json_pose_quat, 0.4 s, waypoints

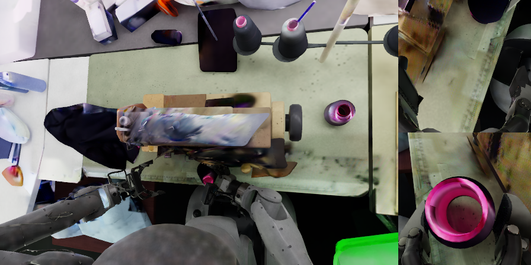R 202 54 44, 35 89 -28, 93 -31 20, 78. L 187 217 107, 36 -75 -56, -93 -36 -11, 108. Camera 305 -196 947, 5 30 -95, 2 -95 -30
{"right": {"position": [0.202, 0.054, 0.044], "rotation": [0.285, -0.611, -0.516, -0.529], "gripper": 0.078}, "left": {"position": [0.187, 0.217, 0.107], "rotation": [0.222, 0.715, -0.519, 0.412], "gripper": 0.108}}

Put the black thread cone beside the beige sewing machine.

{"right": {"position": [0.203, 0.055, 0.045], "rotation": [0.285, -0.612, -0.515, -0.529], "gripper": 0.048}, "left": {"position": [0.192, 0.205, 0.109], "rotation": [0.224, 0.710, -0.520, 0.418]}}
